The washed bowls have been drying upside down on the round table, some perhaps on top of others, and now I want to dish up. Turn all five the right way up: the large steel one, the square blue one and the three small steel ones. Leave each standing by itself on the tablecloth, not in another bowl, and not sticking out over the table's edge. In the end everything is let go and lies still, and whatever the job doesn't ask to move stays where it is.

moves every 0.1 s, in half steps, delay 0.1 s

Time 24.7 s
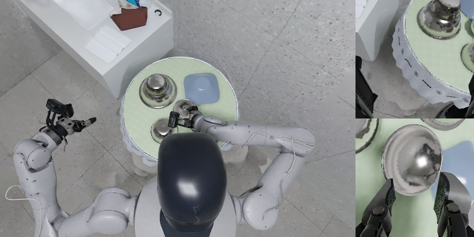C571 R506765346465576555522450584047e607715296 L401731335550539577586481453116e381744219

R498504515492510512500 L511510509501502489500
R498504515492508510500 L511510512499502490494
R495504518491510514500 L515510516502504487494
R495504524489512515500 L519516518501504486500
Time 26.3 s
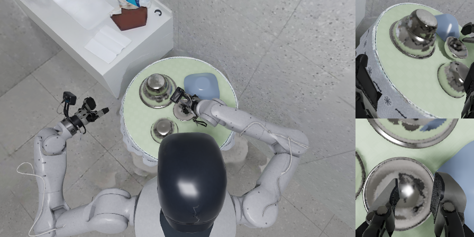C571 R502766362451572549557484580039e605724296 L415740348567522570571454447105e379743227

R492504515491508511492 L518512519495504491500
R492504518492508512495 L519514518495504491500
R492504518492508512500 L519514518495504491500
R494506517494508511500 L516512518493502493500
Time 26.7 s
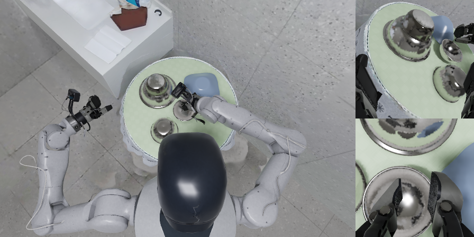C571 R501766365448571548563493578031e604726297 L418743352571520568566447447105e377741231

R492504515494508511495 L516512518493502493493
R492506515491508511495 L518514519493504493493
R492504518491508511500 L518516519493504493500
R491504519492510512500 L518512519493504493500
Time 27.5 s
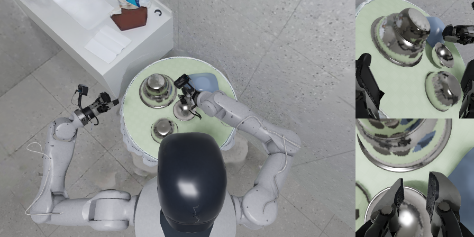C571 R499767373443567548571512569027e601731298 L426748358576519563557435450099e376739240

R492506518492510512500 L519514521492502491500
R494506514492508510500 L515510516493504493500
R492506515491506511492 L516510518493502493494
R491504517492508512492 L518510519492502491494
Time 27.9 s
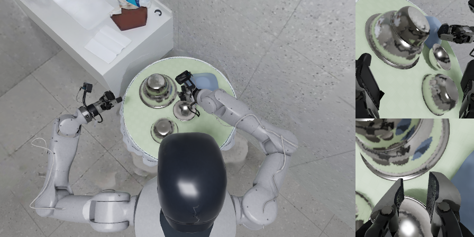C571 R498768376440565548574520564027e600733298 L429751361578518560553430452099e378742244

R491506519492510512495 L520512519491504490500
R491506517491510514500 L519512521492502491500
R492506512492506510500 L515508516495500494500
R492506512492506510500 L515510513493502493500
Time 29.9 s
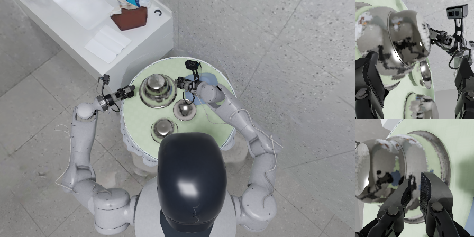C571 R494770393431549553569567529008e589746299 L445762377585509552526407473084e393755266

R494506505494506508500e485520495 L509506510495500494500
R493508504494506508500 L510504508496502493500
R493506504494504508500 L508506506496502493500
R494504503495504507500 L507506507496500496500
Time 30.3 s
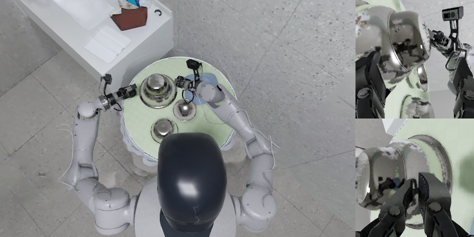C571 R493771394430547554566572523006e587748298 L447763378586507551522405477082e395756268

R496504501 L507502505
R496508501496502504495 L507502505499500496500
R494508503494504508495 L507504507497500494500
R496510504494506508500 L508504506496502493500
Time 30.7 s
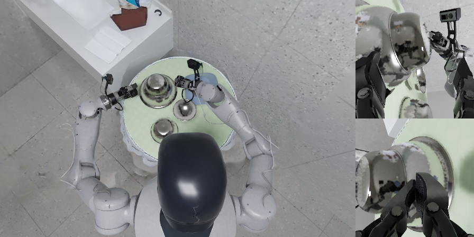C571 R493771395430546554564574520000e586749298 L447764379586506551520404478082e396757269

R494512503494506508500 L508502506496502493500
R494512503495504507500 L507504507496500493500
R494512503495504507500 L507504507496500493500
R496512504494506508500 L508506506497500494500
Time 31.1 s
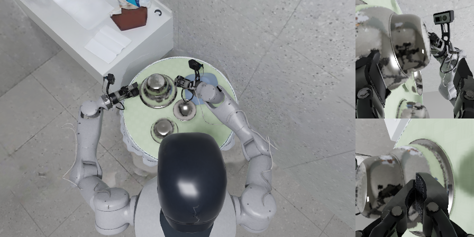C571 R493773396429544556560578515000e585751297 L449765381586503551514403481082e398758271

R494510503494504508500 L508504506497500494500
R494508500 L506502503
R496504498
R496502498
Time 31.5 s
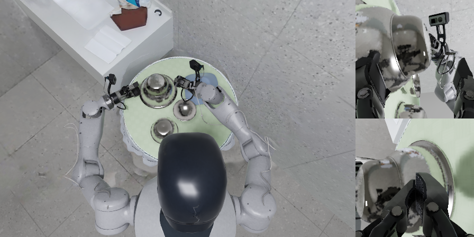C571 R492774397429542556557581511000e584753297 L450765382586501551511402482082e400758272

R496502498
hold
hold
hold
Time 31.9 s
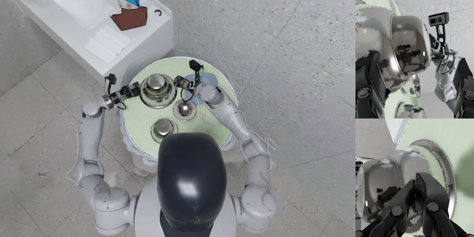C571 R492774397429542556557581511000e583753297 L450765382586501550511402482082e400758272

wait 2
R497500500 L504500502500500503500
R496500498 L508500500
R494500500 L511498501500502506500
R493502498 L510498499500502506500
R493502498 L508496500500500506500
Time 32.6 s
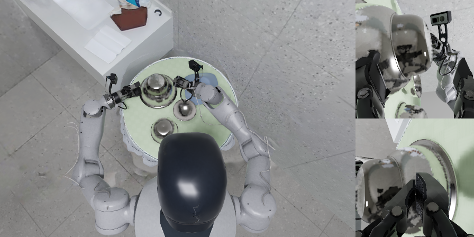C571 R491774397429542556557581511000e583753297 L451766382587503550513402483082e400758272

R494502500 L506498500
R494504500 L506498500501500504500
R494504500 L507502499501500507500
R493502498 L508500500501500507500
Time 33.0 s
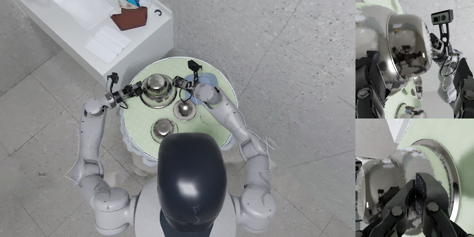C571 R490774397429542556557582511000e582753297 L454765382587506550516403482082e399758272

R493502498 L508498500500500506500
R494504500 L506498500
R496504498 L503498500
R496502498 L501498501
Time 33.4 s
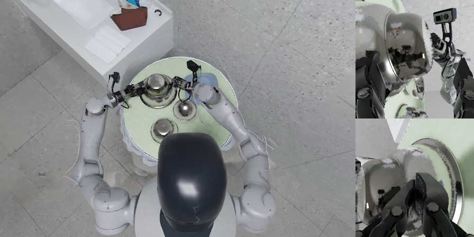C571 R489774397429542556557582511000e581753297 L455765382586508550519403483082e399758272

R496502498
R496502498 L501498501
L503500500
R496502498
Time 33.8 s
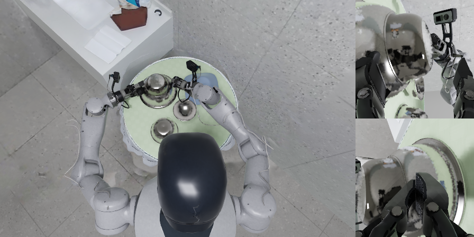C571 R488774396429542556557582511000e581753297 L455765382586508550519403483082e399758272

R496502498 L504500499
R496500498 L503502500
L504502499
R496500498 L504502499
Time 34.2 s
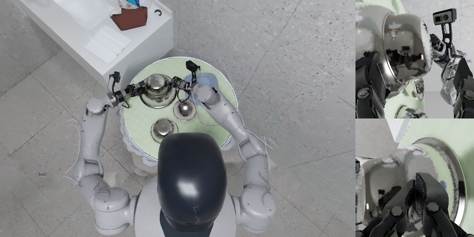C571 R488775396429542556557582511000e581753297 L456765382586508550519403482082e399758272

R496500498 L504502502
R496500498 L503502500
R496500498 L503502500
R496500498 L503500500
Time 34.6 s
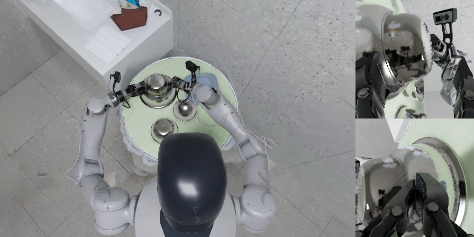C571 R487775396429542556557581511000e580753297 L457765382586508550519403482082e400758272

R496502498 L503500500
R496502498 L504502499
R496500498 L504502499
R496500498 L504502499
R496502498 L504502499
R500500500 L500500500
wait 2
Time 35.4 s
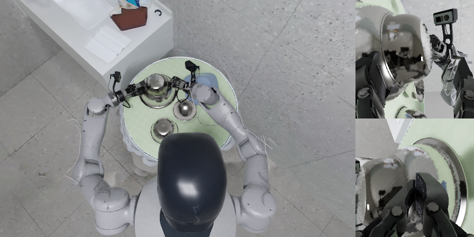C571 R487774396429542557557581511000e580753297 L457765382586508550519404482082e400758272

hold
R497498500 L503498500
R494494500 L506494500
R493492498 L507492502
R492492497 L508490500
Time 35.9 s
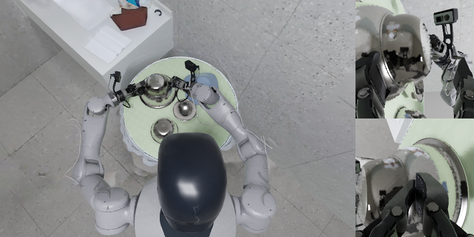C571 R487774397429542556557581511000e580753298 L457764383586509550520403483082e400758272

R492490497 L508490500
R492490497 L507492499
R490490498 L507492499
R489488497 L508490500
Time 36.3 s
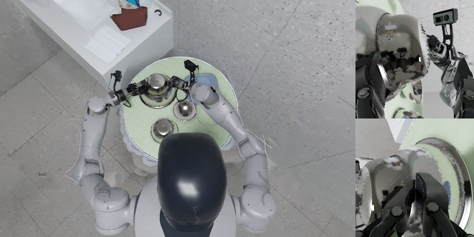C571 R486773396429543556558581511000e579753298 L458763383586509550520403483082e400758273

R490488498 L507492502
R492488497 L508490500
R490488495 L508488500
R492490497 L507490499
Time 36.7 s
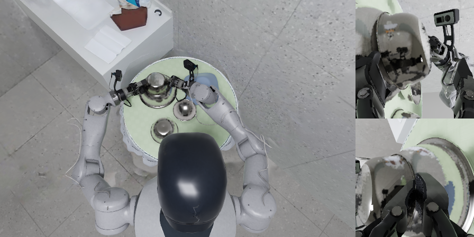C571 R485772396430543557558581511000e579752298 L459762383586509550520403483082e400758273

R492492497 L507490499
R492494497 L506492497
R493494498 L506492497
R493494498 L506492497
R493496495 L504494499
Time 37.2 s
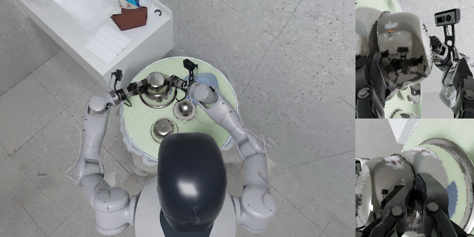C571 R485771396430543557558581511000e579752298 L459762383586509550520403483082e400758273

R493496495 L504494499
R494498497 L504494499
R494498497 L504494499
R497498497 L501486501503500494500
R500498497 L500478503503502489500
R502498496 L500478503503502486500
L500480503503500486500
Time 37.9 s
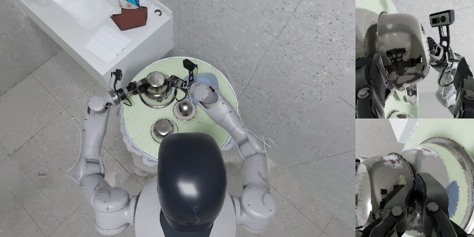C571 R484771396429542556557581511000e579752298 L459759383587504550515403482082e401758273

R504498502 L497482503502498485500
R504498504 L499486501501498486500
R504498504 L499492501499498490500
R503496503 L499492501500498492489
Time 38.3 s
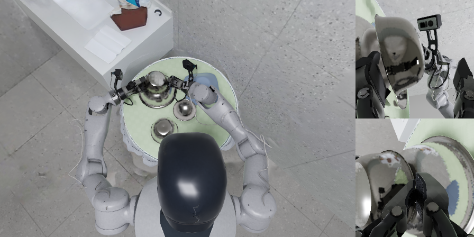C571 R484771395429542556557581511000e579752298 L460756384587496550506402481082e403760274

R500494503 L497490503499498493489
R499494501 L497490503499498493493
R499494501 L497490503500498494500
R496492501 L499490501500498494500
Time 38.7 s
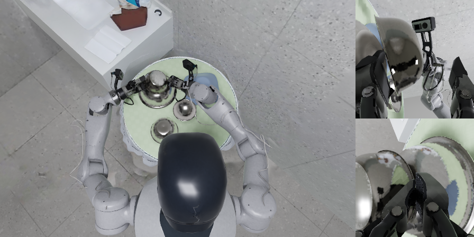C571 R484771395429543556557581511000e579752298 L460754384586492550502402482072e404760273

R496492501 L497490500500498494500
R494492500 L499490501499500496488
R496492501 L499490501497500497488
R496492501 L497488503499498499492
